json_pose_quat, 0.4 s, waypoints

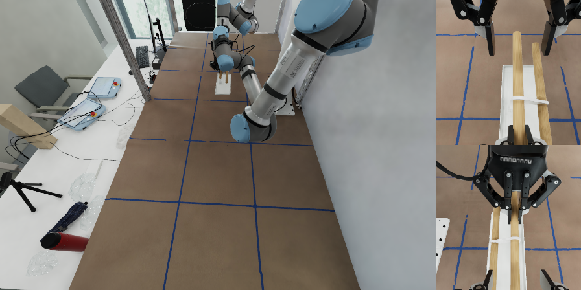R 408 -85 298, 1 44 -90, 100 -1 0, 68. L 409 21 265, -1 -42 -91, -100 2 0, 17. Camera 380 1056 917, 3 -57 -82, -100 -4 -1
{"right": {"position": [0.408, -0.085, 0.298], "rotation": [0.156, -0.694, -0.685, -0.161], "gripper": 0.068}, "left": {"position": [0.409, 0.021, 0.265], "rotation": [0.155, 0.685, -0.696, 0.149], "gripper": 0.017}}

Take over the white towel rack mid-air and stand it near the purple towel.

{"right": {"position": [0.408, -0.071, 0.260], "rotation": [0.156, -0.695, -0.683, -0.162], "gripper": 0.042}, "left": {"rotation": [0.155, 0.686, -0.695, 0.150], "gripper": 0.001}}
